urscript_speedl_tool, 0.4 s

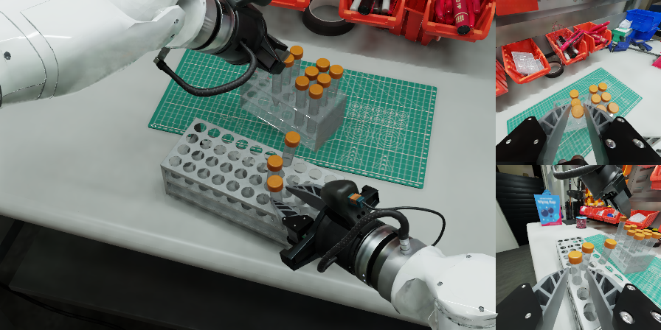R 47 665 437, -61 34 71, 76 0 65, 26. L 41 607 656, 57 68 46, 61 2 -79, 20. Camera 765, 0 80 60, 100 0 0

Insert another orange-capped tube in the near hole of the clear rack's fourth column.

speedl(in_tool([0.002, 0.000, 0.023, 0.00, 0.00, 0.00]), a=5) # right
rq_move(171) # right
speedl(in_tool([-0.035, 0.000, 0.034, 0.00, 0.00, 0.00]), a=5) # left
rq_move(212) # left
